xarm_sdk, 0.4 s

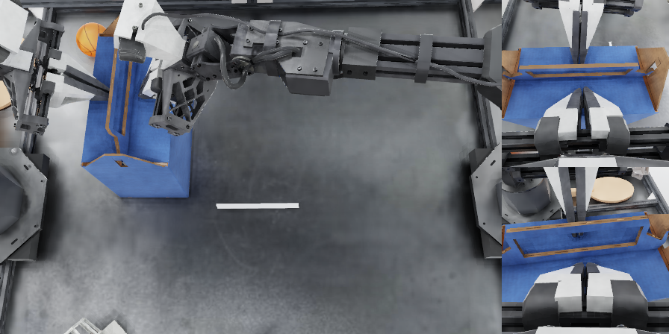R 129 160 195, 11 71 -69, 99 -14 1, 0. L 127 218 195, -2 -84 -54, -100 2 0, 0. Camera -173 -7 781, 30 2 -95, 0 -100 -2
right.set_servo_cartesian([129.1, 159.8, 195.2, 179.2, -46.1, 82.5])
right.set_gripper_position(0)
left.set_servo_cartesian([126.7, 218.4, 195.4, -180.0, -57.1, -91.3])
left.set_gripper_position(0)

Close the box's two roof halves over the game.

right.set_servo_cartesian([128.2, 159.3, 192.3, 179.3, -45.7, 82.4])
left.set_servo_cartesian([130.1, 214.6, 229.3, -180.6, -57.9, -90.0])
